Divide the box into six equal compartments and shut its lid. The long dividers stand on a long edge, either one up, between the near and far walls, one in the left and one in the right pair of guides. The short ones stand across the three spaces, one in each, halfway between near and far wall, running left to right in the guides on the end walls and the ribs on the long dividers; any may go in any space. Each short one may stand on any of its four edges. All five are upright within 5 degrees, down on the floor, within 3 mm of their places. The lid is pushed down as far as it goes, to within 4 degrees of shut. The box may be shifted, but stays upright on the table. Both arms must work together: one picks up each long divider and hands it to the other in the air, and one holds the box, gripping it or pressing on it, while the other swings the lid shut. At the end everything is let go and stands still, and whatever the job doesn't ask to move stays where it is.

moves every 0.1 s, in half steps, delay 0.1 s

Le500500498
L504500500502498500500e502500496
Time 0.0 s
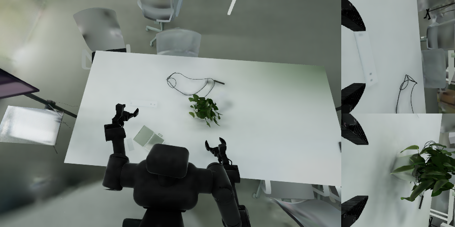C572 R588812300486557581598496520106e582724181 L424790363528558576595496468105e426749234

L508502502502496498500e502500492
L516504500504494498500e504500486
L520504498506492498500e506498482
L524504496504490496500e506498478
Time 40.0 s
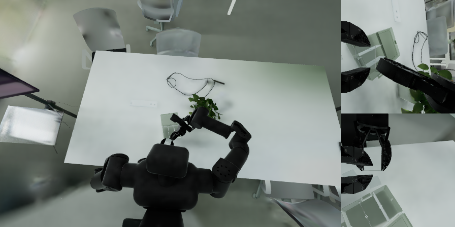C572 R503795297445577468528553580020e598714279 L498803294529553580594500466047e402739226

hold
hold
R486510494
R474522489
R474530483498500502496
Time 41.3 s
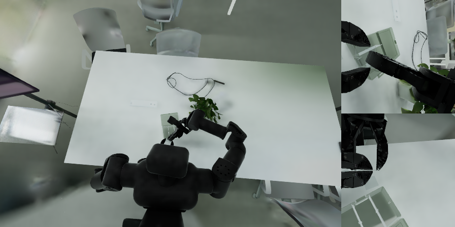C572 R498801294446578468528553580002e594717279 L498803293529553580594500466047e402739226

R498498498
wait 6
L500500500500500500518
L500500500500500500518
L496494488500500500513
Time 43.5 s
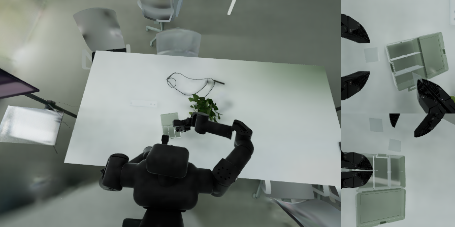C572 R517813317460591493488502599002e601708280 L494814285508595531599496488063e414745230

R502508502 L498538516456482507500e575524543
R500498504 L500540510466486505500
R500498504 L496542512476492506500
R500498504 L500526504486496502500
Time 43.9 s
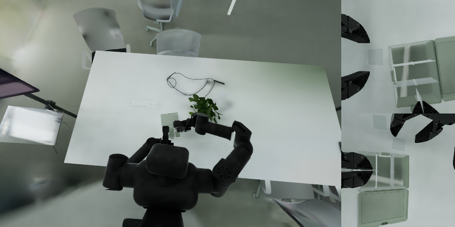C572 R518815317460592494487501599002e601710279 L493823286501600503600499499063e426750238

R500498506 L502508504e496500518
R502500504 Le492498510
hold
hold
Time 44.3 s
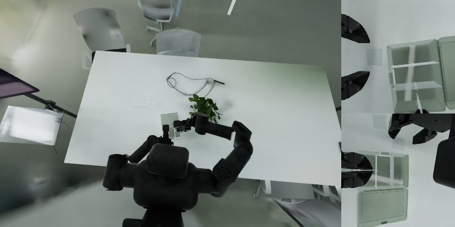C572 R518815317460592494487501599002e601710279 L493825287500600500600500501063e427750241

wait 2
R500502498 L500520500
R500504496 L498538502
R500508496 L494544500500498502500
R500512498 L496542500
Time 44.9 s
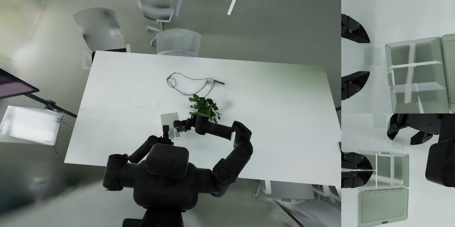C572 R518815317460592495488501599002e601710279 L494830287501600500600499501063e427750242

R500512498 L498536500e488498522
R498512496 L500532500e489496526
R498510496 L496522502
R500510496 L498514500
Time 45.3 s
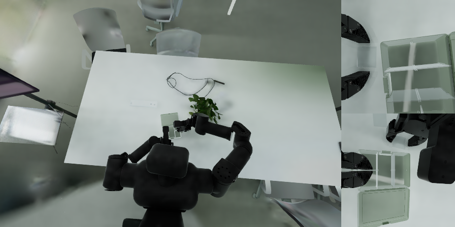C572 R518817317460592495488500599002e600711279 L493837287501600500600499502063e426750245

R496508496 L498508502
R494508496 L500506502
R492508494 L500506502
R492508496 L502506502e490496516
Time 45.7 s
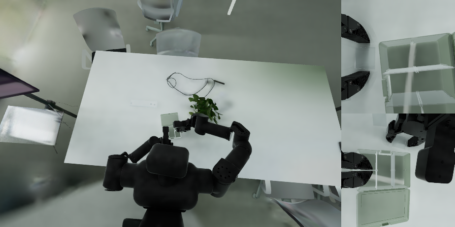C572 R517818317460591495488500599002e600711279 L493839287500600500600500502063e426750246

R496506496 L502500500502500500490e488496516
R498504496 L496496502502502502490
R500504496 L498496500500500500478
R500502496 L500496500500500500483
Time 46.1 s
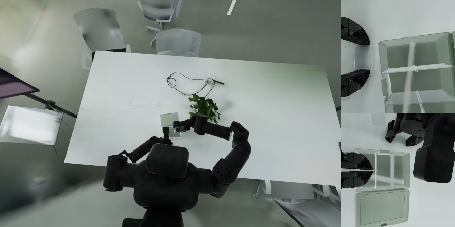C572 R517819317460591495488500599002e599712279 L493839287500600500600500502054e425749248

R500502496 L500498500500500500489
R498502496 L500500500500500500493
L500486500500500500493
L498472500500500500493
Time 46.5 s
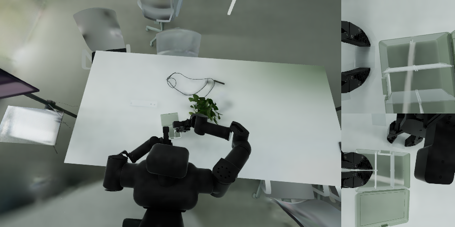C572 R517819317460592495488500599002e599712279 L493838287500600500600500502048e425749248

L500480500e488496508
L498494500e492498510
hold
hold
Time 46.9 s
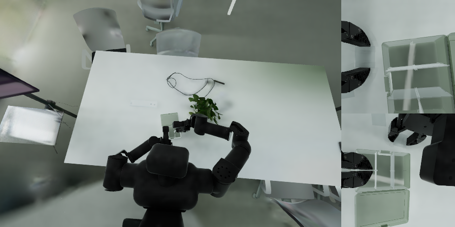C572 R517819317460592495488501599002e599712279 L493835287500600500600500502048e423749248

hold
R500506500 L500484502
R502512500 L500470500
R504518500 L504456504510504498490
R504518500 L504446504520508498490
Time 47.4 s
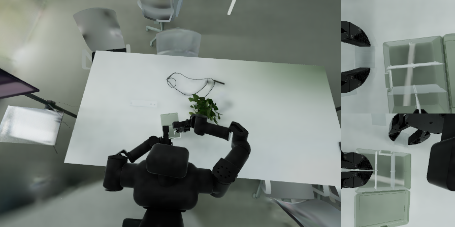C572 R517820317460592494487501599002e598713279 L493831288500600502600500501047e422748248

R502518500 L506444504530514495490
R502520502 L510448504538518491490
R502522502 L512452502542520491490
R502526500 L512452500544520493490
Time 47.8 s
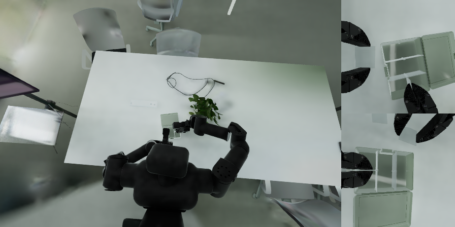C572 R517824317460592494487501599002e597714279 L494819291505596526599497490047e414746243

R502526500 L514452498544522491490
R502524500 L514454498544522491490
R502516502 L510458498540520493490
R502510502 L510462496536518493490
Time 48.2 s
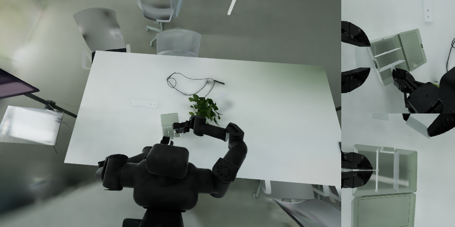C572 R517829316460592494487501599002e595717279 L497809293517581556597498475047e405742238

R502504502500502500520 L506474496524512496490
R502500502500502500520 L504486492514508498490
R502500502500502500515 L504492498508504498490
R502498502500500500506 L502500496
